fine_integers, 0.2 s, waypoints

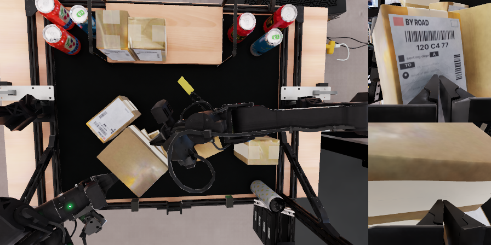R -86 52 238, -34 83 -44, 84 48 26, 0. L -170 140 244, 33 -79 -52, -25 46 -85, 0. Camera 6 6 751, -8 -7 -99, 0 -100 7
-8580,5157,23811,-9319,-19459,-9021,0,-17022,13979,24367,-5715,25391,-14412,0

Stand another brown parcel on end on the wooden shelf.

-8661,5070,24104,-9327,-19338,-8926,0,-16600,13869,24522,-5954,25286,-14370,0
